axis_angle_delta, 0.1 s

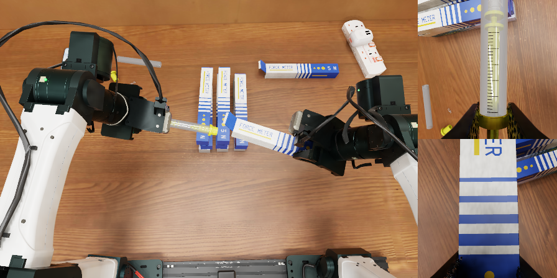R 251 -168 202, 20 49 -85, 94 -33 3, 32. L 324 164 228, 23 -31 -92, -94 19 -30, 21. Camera 68 26 801, 34 0 -94, -3 -100 -1

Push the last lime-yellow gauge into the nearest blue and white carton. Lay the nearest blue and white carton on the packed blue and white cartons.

right position: -0.4 -0.1 -1.4; rotation: -0.49 0.87 0.00 2.5; gripper: 3.0
left position: 0.5 -0.2 0.2; rotation: -0.41 -0.48 0.77 0.8; gripper: 0.0
